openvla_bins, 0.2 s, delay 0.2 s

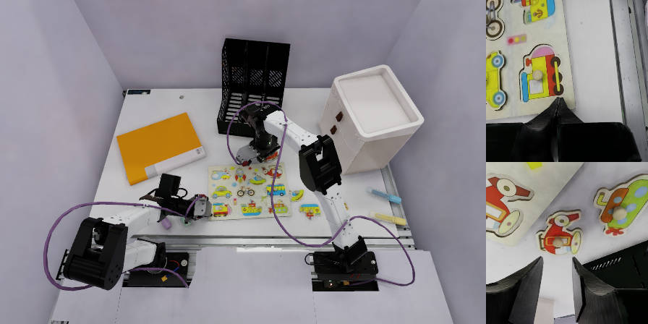R 102 -42 1080, 2 50 87, -66 -65 39, 31. L -117 186 974, 86 23 46, -4 92 -38, 0. Camera 957, -2 -50 -86

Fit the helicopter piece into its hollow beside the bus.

128 128 128 128 128 128 96 128 128 128 128 128 128 0
